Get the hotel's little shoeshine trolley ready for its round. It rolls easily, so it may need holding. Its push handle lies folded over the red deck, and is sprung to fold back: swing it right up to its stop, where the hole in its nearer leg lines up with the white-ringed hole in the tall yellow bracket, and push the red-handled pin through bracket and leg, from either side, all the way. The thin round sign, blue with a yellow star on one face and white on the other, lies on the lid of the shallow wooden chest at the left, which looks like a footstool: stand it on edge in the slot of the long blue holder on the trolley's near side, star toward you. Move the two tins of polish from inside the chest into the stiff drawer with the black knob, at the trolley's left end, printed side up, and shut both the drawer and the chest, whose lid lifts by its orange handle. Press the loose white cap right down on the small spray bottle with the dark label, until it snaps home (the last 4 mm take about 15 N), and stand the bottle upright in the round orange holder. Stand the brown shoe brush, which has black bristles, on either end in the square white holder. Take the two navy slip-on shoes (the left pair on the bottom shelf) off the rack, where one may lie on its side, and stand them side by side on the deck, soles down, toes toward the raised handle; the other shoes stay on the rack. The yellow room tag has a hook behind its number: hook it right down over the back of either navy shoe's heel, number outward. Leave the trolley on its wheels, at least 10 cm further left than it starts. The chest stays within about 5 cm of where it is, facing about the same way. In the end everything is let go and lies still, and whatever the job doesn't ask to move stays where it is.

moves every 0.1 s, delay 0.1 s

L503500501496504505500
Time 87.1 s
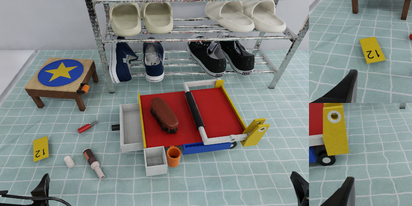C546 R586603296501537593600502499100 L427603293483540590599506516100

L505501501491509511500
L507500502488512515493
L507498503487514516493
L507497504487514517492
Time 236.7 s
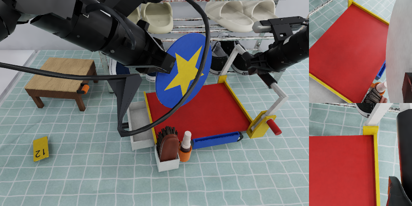C546 R569585365489582556598500519025 L508551322564569535559486420004

L536502485501516501498
L539503484501516500498
L541503483501516500498
L542506482501517500498
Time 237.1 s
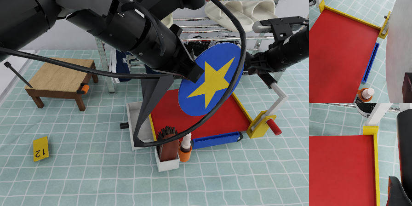C546 R569585365489582556598500519025 L520553318567570524544488411004

L543508482501517500498
L536508484501515500498
L526517497502512502498
L518526509503509503498
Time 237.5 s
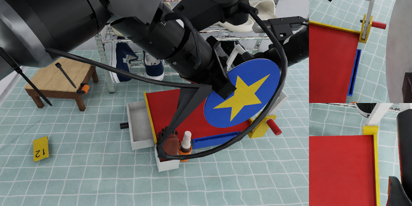C546 R569585365489582556598500519025 L530556314569571515529491405004

L514525512503507503498
L509527518503505503498
L504528523503503502498
L502529527503503502498
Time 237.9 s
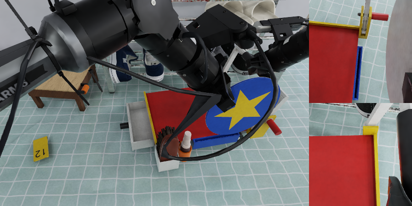C546 R569585365489582556598500519025 L533566318565575511521496402004

L502523521
L501523517501501501498
L501521514501501501498
L501520512
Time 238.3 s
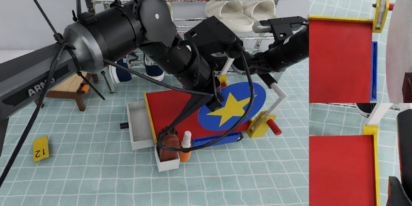C546 R569585365489582556598500519025 L532574325563577512519499402004

L501519510500501501498
L501516509
L502513506
L502512504
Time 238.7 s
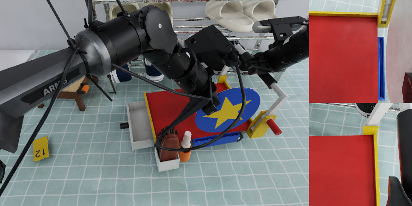C546 R569585365489582556598500519025 L532579327561578511517501402004

L502512503
L502512503
L502511503
L503511502
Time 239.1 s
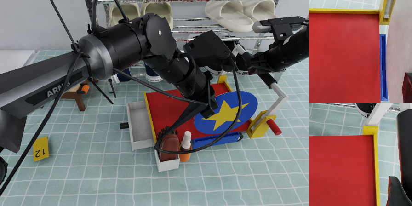C546 R569585365489582556598500519025 L532581327561578511517501401004

L503508502
L502506501
L502504501
L502503501
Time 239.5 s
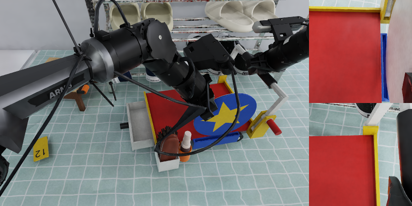C546 R569585365489582556598500519025 L532583327561578511517501401004

L502502501
L502502501
L502502501
L502502501
L502502501
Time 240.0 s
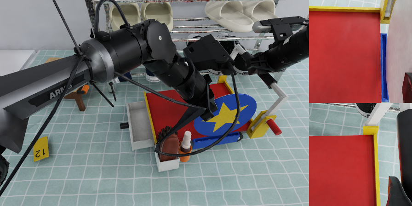C546 R569585365489582556598500519025 L532583327562578511518500402004

L501502501
hold
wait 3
L500503501
L500504500
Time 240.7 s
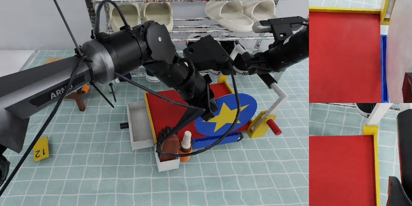C546 R569585365489582556598500519025 L532583327562577511518499402004

L500504500501499501498
L500504500
L500503501
L500503501
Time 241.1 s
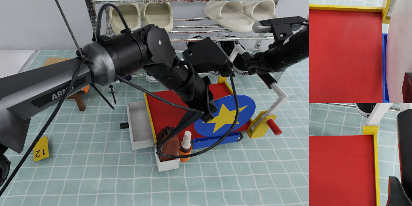C546 R569585365489582556598500519025 L532585328562577512519500402004

L500504501
L500505500
L499505500500500502498
L500505500
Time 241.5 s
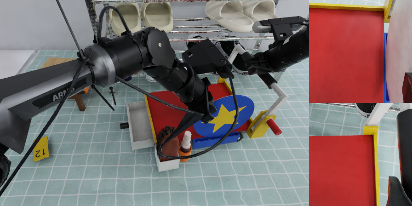C546 R569585365489582556598500519025 L532586328562578512520500402004

L500505500
L500506500
L500510500
L500513500
L500515500
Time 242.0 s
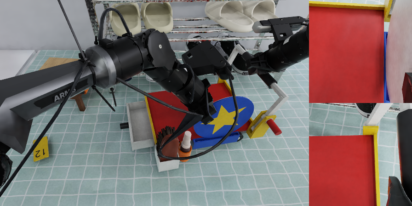C546 R569585365489582556598500519025 L532587328562578512520499402004

L500515500
L501509500
L501507500
L502507500
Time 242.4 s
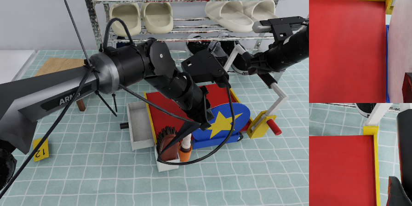C546 R569585365489582556598500519025 L532592328561579512520499402004

L502506500
L502505500
L501504500
L501502500
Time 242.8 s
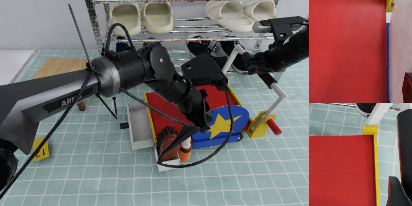C546 R569585365489582556598500519025 L532594328561579512520499402004

L501502500
hold
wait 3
L501501500501500501532
L501501500500500501532
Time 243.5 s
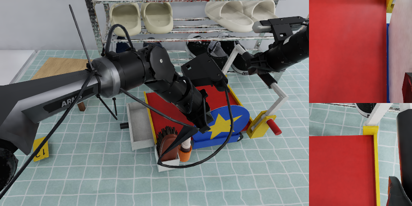C546 R569585365489582556598500519025 L532594328561578512520500402013

L500502499500500501522
L500502498
L500502497
L500502497
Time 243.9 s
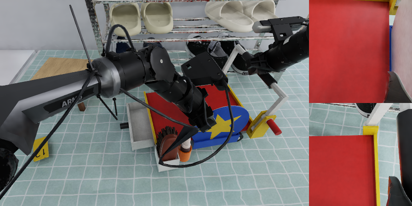C546 R569585365489582556598500519025 L532593329561578513521501402035

L500502497
L491492495
L482482493
L470477496501500502506
L462475500503498503506
L463480503503497504500
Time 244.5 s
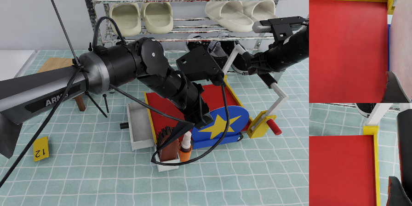C546 R569585365489582556598500519025 L526587329561577516522503402040

L461488507505495505511
L458494510507493506511
L455497513509492506506
L467497511508494505500
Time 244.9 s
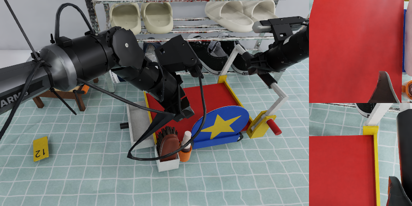C546 R569585365489582556598500519025 L514584332556579526528512405051

L467496512509494505500
L463496513510493505500
L457497514511492506500
L467497511509493504500
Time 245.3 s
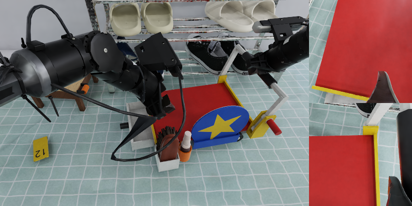C546 R569585365489582556598500519025 L503584336550578538534523409051

L469500514510494505500
L467504518511494506500
L463507522512493507500
L460509523513493508500
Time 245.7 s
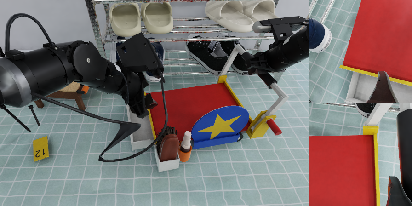C546 R569585365489582556598500519025 L492586342542575550539535415051

L460509523514494508500
L461508521514495508500
L460507519515495509500
L459507517516496510500
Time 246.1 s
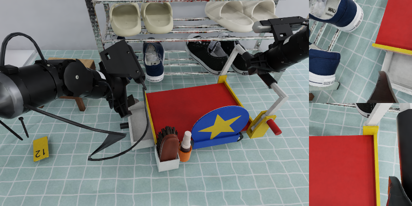C546 R569585365489582556598500519025 L478591350531569565540553425051

L462505515514496509500
L461504512515497510500
L459503510516497511500
L465502507514498510500
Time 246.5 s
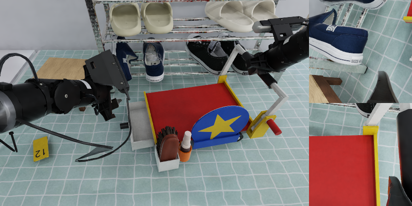C546 R569585365489582556598500519025 L467594353522562576537566435051

L465501504515498511500
L462501501516499512500
L470499500513499510500
L471500499513500510500
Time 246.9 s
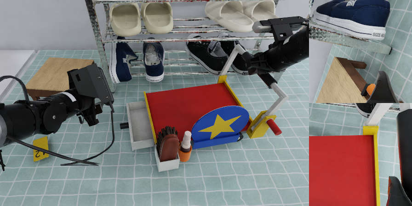C546 R569585365489582556598500519025 L454597354513551585528580447051

L470501498515501511500
L471509504517502512500
L478515510515502510500
L486516511510502507500
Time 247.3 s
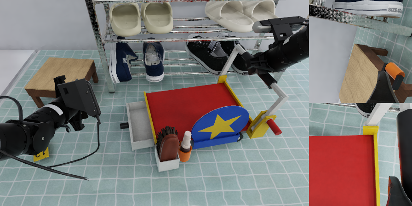C546 R569585365489582556598500519025 L445600355509536593517591463051

L489515510508502505500
L492515508506502504500
L494515506505502503500
L495513504504502502500
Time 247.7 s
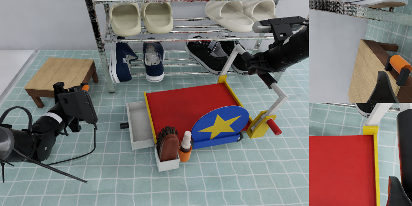C546 R569585365489582556598500519025 L442604358508529595513594470051

L496511503503502502500
L498509502502502501500
L498509501502502501500
L498510501502502501500
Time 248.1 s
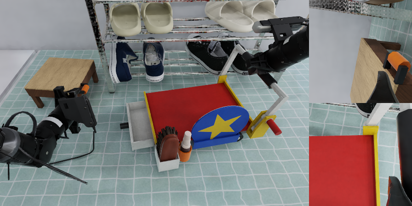C546 R569585365489582556598500519025 L441606359509525596511596474051

L498510501
L498509501501501501500
L499507500
L500505499
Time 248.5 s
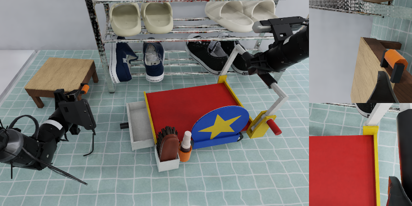C546 R569585365489582556598500519025 L440608360509523597509597476051

L501504499
L501504499
L501504499
L501504499
L501504499
L501504499
L500503499
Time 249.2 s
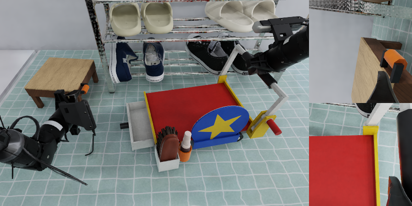C546 R569585365489582556598500519025 L440608360509523597509597476051

L500503499
L500502499
L500502499
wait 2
L500502512503500499500
L501503523506500499500
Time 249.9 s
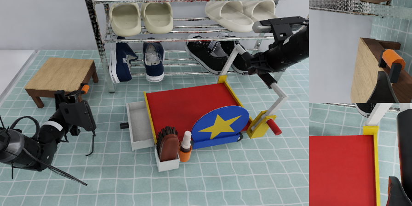C546 R569585365489582556598500519025 L440610360509523597509597476051

L501500531508499499500
L502495533509499499500
L501494529507499500495
L503495525505500500495
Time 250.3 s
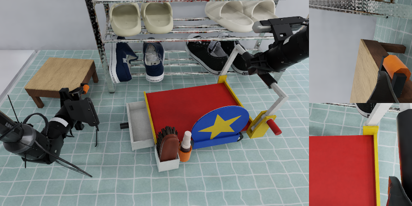C546 R569585365489582556598500519025 L439612369509517598510598482050

L503495519503500500492
L503496515502500500492
L502497509501500500492
L502498506500499500493
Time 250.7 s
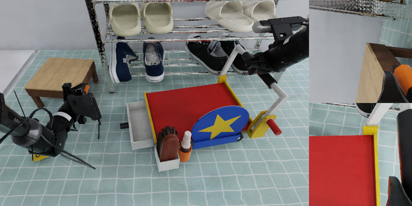C546 R569585365489582556598500519025 L440611373509515598510598484039

L502498504500499500492
L502498504501500500492
L501497504501500500492
L501497504501500500492
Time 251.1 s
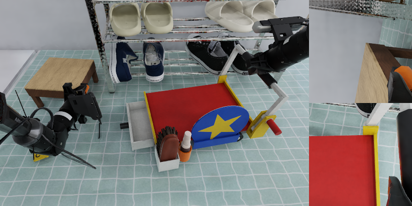C546 R569585365489582556598500519025 L440611373509515599510598485027

L501498504500500500492
L501500503500500500492
L501501503499500500492
L501501503499500500492
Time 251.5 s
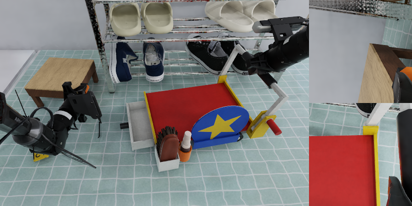C546 R569585365489582556598500519025 L440610374509513599510598486020

L501502503499500500495
L501502503499500500495
L500485503499499492506
L499469503499498484500
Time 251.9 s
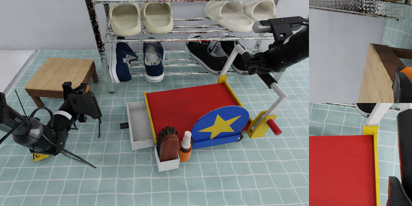C546 R569585365489582556598500519025 L440610374509513599511598486020

L496456503499498478500
L493450503500498475500
L489449503501498475500
L486448504501498475500
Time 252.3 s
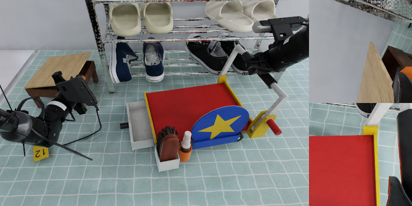C546 R569585365489582556598500519025 L439597374510513599536592484020

L481448504501498475500
L477448505501498475500
L473450505501497475500
L469452506501497475500
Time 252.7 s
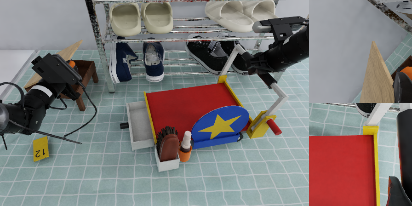C546 R569585365489582556598500519025 L433583375511510599560578485019

L467457506500497476500
L465461505499497477500
L463466505498497478500
L462470505497497479500
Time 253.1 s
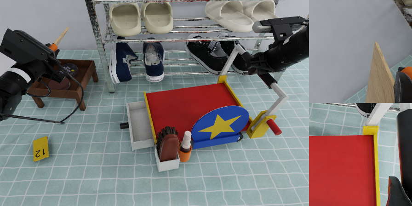C546 R569585365489582556598500519025 L423571376511507599579560487019

L460473505497497479500
L459477505497497479500
L457480505497497478500
L456483505497497477500
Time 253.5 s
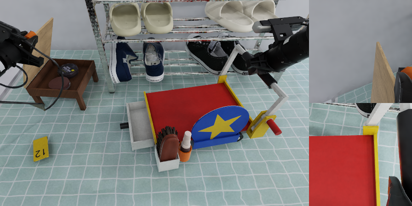C546 R569585365489582556598500519025 L410563377510507599591539488019

L469490504497498484500
L469493504497499484500
L464494505498499482500
L470495505498499485500
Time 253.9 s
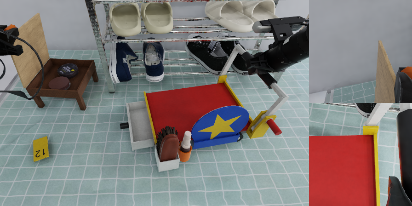C546 R569585365489582556598500519025 L398559378510507599598519489018

L471498505498498485500
L471500504498498486500
L475500504498499488500
L479501505498499489500
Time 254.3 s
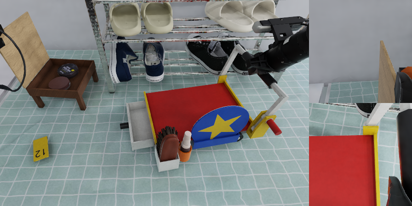C546 R569585365489582556598500519025 L389559379509507599600502490018

L482502504499499491500
L485502504499499493500
L487501503499500494500
L489501503499500495500
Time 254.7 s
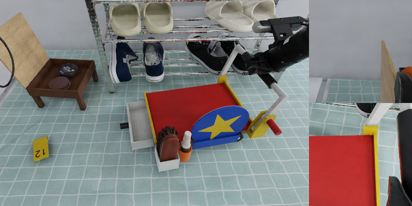C546 R569585365489582556598500519025 L383559380509507599599493492018

L491501503499500495500
L492501503499500496500
L494501503
L494501503500500497500
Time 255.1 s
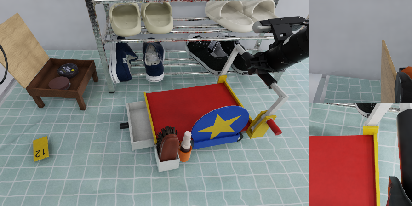C546 R569585365489582556598500519025 L380560380509507599599487492018

L493501503500500497500
L495500503
L497500503
L499499502
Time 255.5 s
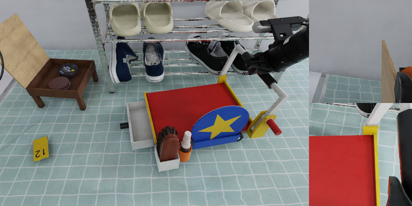C546 R569585365489582556598500519025 L379560380509507599598484492018

L499499502
L499499502500499501523
L499500502500499501523
L499499502500499501512
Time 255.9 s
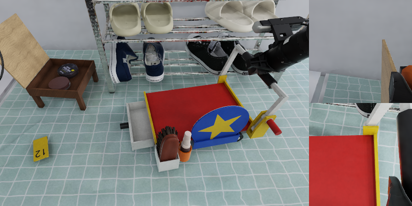C546 R569585365489582556598500519025 L378561380510508599598484492039

L499497502
L499497502
L499497502
L499497502
L499497502
L499497502
L499497502
L500497501
